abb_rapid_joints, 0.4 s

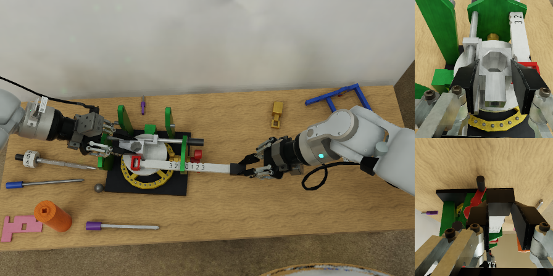R joints 5 38 -52 94 -143 20 39, 445 -55 321, 9 67 -74, -99 13 1, 26. L joints -20 -45 76 -49 -64 -29 74, 510 198 342, -9 -84 -53, -99 11 0, 34. Camera 129 45 1214, 41 -3 -91, -6 -100 0
T_ROB_R: MoveAbsJ [4.7,38.2,-52.3,93.6,-142.8,19.9,39.5], vmax, fine, tool0;
T_ROB_R: g_MoveTo 25.9;
T_ROB_L: MoveAbsJ [-20.1,-44.7,76.2,-48.6,-63.5,-29.4,74.2], vmax, fine, tool0;
T_ROB_L: g_MoveTo 33.9;

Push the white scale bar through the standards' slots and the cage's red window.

T_ROB_R: MoveAbsJ [4.9,39.8,-52.3,93.4,-142.7,21.1,38.7], vmax, fine, tool0;
T_ROB_R: g_MoveTo 0.4;
T_ROB_L: MoveAbsJ [-20.1,-44.6,76.2,-48.8,-63.5,-29.4,74.1], vmax, fine, tool0;
T_ROB_L: g_MoveTo 0.0;
